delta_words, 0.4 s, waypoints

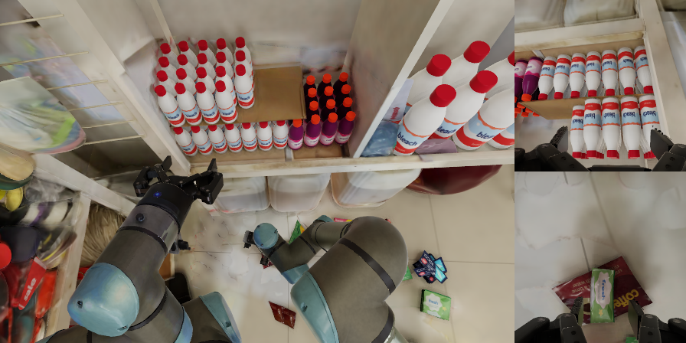R -34 1187 140, 0 100 0, 29 0 96, 51. L -167 523 233, 11 54 84, -99 1 13, 88. Camera 1253, -6 93 37, 100 7 0

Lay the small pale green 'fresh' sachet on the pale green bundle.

R right 1 down 41 near 3 ccw 1 open 1
